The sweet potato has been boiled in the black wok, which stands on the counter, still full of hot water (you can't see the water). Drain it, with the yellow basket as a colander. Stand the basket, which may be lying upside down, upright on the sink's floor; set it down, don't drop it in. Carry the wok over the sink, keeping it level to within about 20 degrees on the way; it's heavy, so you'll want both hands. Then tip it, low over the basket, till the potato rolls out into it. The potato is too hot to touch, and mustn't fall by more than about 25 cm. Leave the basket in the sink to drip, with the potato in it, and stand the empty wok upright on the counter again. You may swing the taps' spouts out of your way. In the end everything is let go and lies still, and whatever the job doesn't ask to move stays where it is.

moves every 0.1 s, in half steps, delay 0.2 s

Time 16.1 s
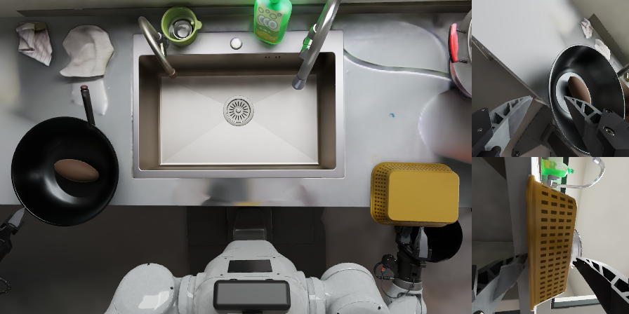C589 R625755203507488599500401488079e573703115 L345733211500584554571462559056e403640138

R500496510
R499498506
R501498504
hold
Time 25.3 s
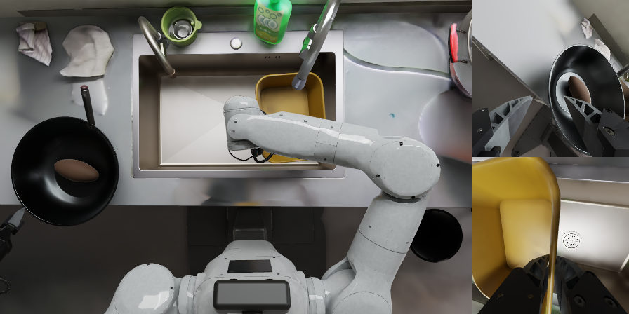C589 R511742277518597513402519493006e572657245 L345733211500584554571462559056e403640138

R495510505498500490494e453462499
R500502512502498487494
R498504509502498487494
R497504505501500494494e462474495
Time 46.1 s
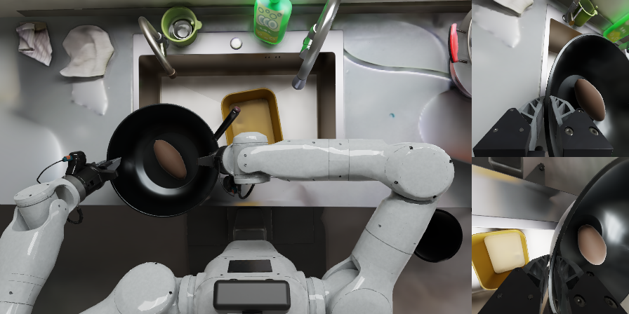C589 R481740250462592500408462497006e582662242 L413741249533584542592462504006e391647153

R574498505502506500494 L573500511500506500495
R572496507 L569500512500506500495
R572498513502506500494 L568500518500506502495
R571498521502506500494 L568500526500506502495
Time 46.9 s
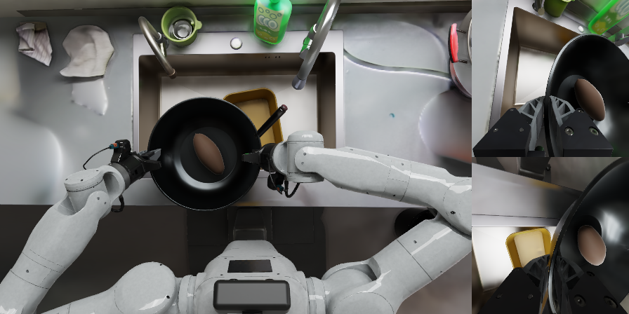C589 R508740252461592502408461502007e606663226 L441741256536585540592462498006e385657164

R538496530 L536498530
R538496530 L536498530502504500495
R549498536502504500494 L546500540
R557498542502508500494 L553498547502504500495
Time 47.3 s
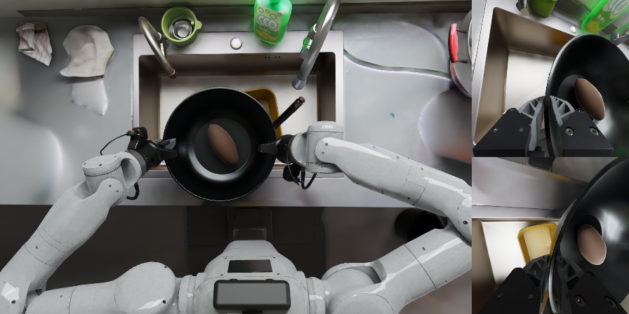C589 R518740257462592503408461505007e612664219 L451741263537584538592461496006e382668175

R538496532502506502494 L537494534
R531496527 L530494529502504502495
R531496527502504500494 L527496527
R529496525 L527496527
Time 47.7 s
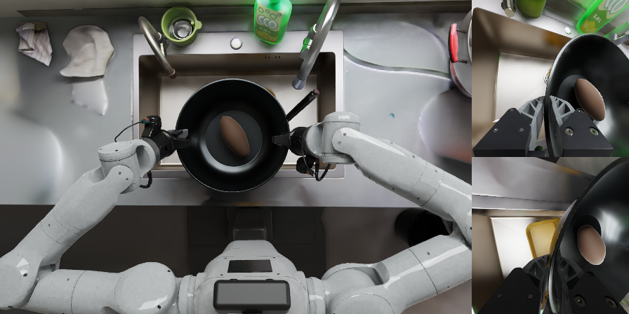C589 R526740263461592503408461506007e614665215 L459741270538585537592461494006e383679186

R524496522 L522496522502502500495e511538528
R520498519502504500494 L518498519e510534523
R515498514 L513498514
R514498512 L510498510
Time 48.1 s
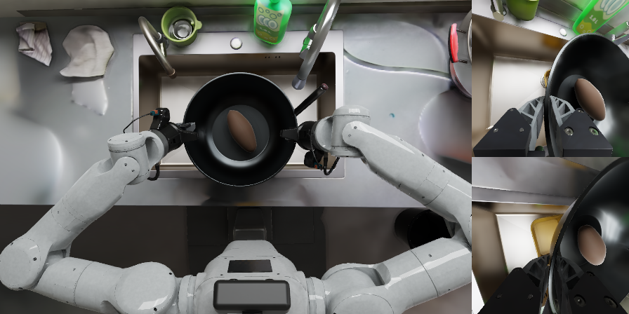C589 R531740266462592504408462508007e616665213 L464741274538585537592462492006e385686192

R512496512 L510496510502502500495
R512496512 L510496512
R512496512 L508496511
R512498512 L508496511
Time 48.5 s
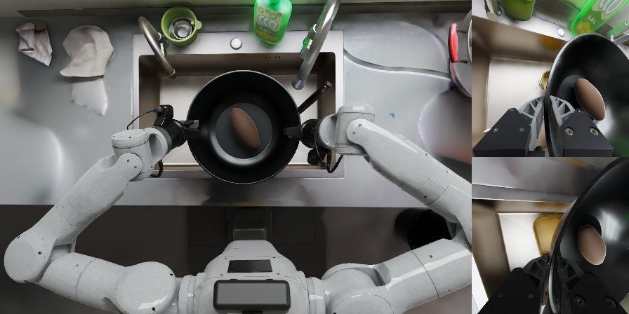C589 R533740267462592504408462509006e616665213 L466741276539584537592461492006e386689195

R508498511 L506496509
R505498507 L503498508
R503498506 L501498504
R503498506 L501498504
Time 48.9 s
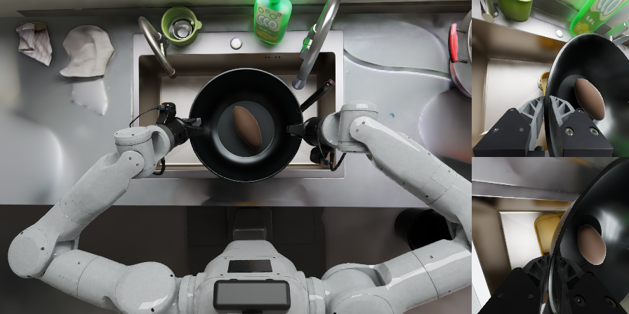C589 R535740269462592504408462509006e616665212 L468741277539584537592461491006e387691197

R503498506 L499498504
R503498506 L499496504
R503498504 L500498502
R502498502
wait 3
R501500506504502501494 L499498504502502502495
R502500510508502501494 L499498508507502503495
R505504517514502501494 L503496516515500503495
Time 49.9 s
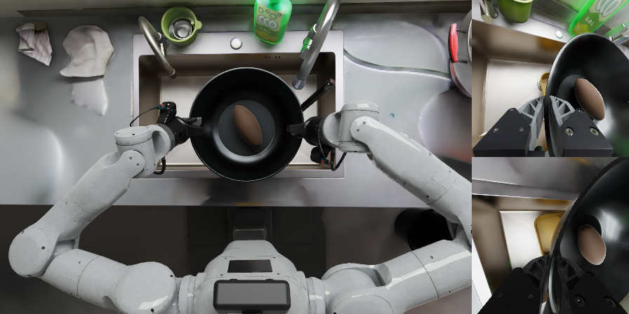C589 R535740269462592506408461509007e617665212 L468741278539584538592461491006e387691197

R506506521521500502494 L504496520521500502495
R507508525527500503494 L504496524525500502495
R505508529529500503494 L505494528529500503495
R507508535531500502494 L504496532531500502495
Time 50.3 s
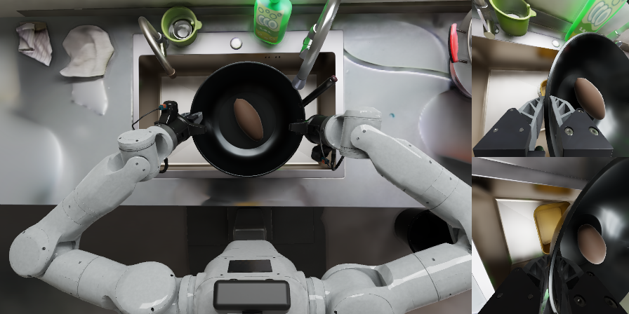C589 R536740274460590518409459504007e618667209 L469739282538579548592464486006e387692196

R505512536531500502494 L504498532531500502495
R501516538529500503494 L500504535529500503495
R500520543529502503494 L499506537529500505495
R497522549529502503494 L497508541529498505495
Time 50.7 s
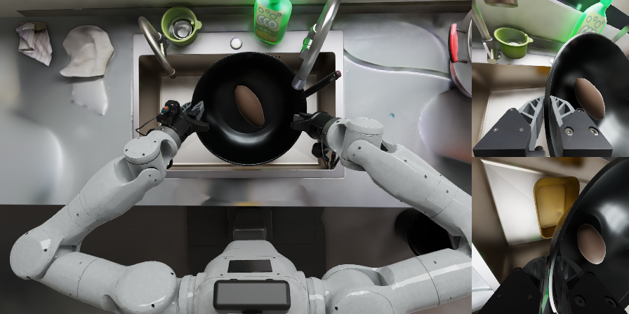C589 R537741282459583538410458494007e620670205 L470737290537567565593470478006e387693194

R495524552529500503494 L495512542529500503495
R495522550531500502494 L495512540529500503495
R496522543529500503494 L496512533527500503495
R498516525516500501494 L497510517516500501495
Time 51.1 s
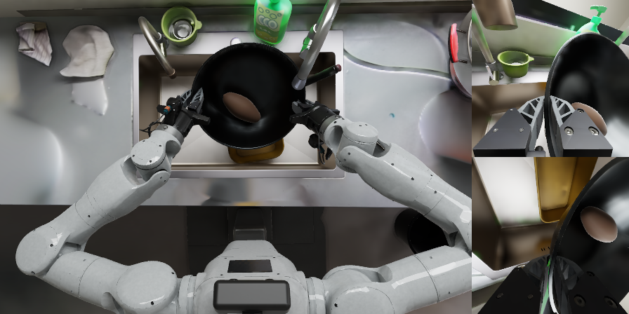C589 R536744293457571556411458484007e620672206 L469737299535551579594479472006e388696194

R498512523516500501494 L499508514516500501495
R497506529523500502494 L497500519521500502495e509524494
R498508525519500503494 L499504514516500501495
R497506519517500503494 L498504511514500501495
